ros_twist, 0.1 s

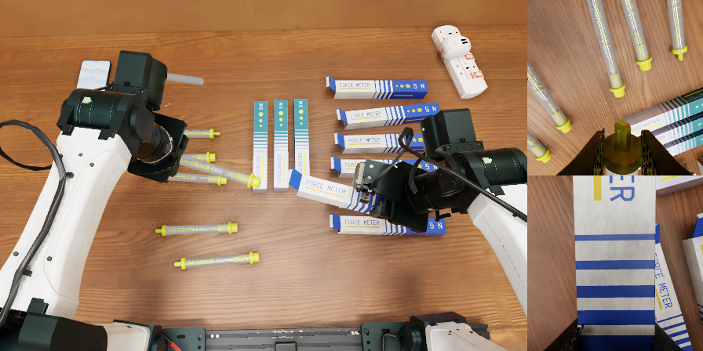R 236 -177 151, 10 34 -93, 96 -27 0, 32. L 324 185 189, 19 -9 -98, 92 -33 21, 21. Camera 68 26 801, 34 0 -94, -3 -100 -1

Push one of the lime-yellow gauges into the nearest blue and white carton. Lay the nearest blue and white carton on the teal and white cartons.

right_twist: {linear: {x: 0.017, y: 0.021, z: -0.001}, angular: {x: -0.03, y: 0.01, z: -0.07}}
right_gripper: {position: 0.030}
left_twist: {linear: {x: 0.011, y: -0.026, z: -0.017}, angular: {x: 0.12, y: 0.03, z: 0.30}}
left_gripper: {position: 0.000}
